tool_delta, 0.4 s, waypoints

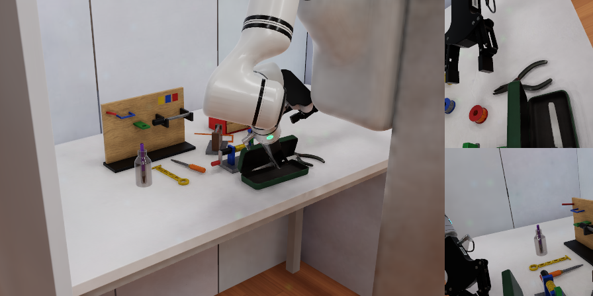R 160 465 1317, -82 33 -46, -44 14 89, 66. L 121 520 1168, 20 74 65, 49 50 -71, 8. Camera 578, 0 39 92, 100 0 0

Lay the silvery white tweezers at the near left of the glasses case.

R500500500500500500500 L503502516500500500492
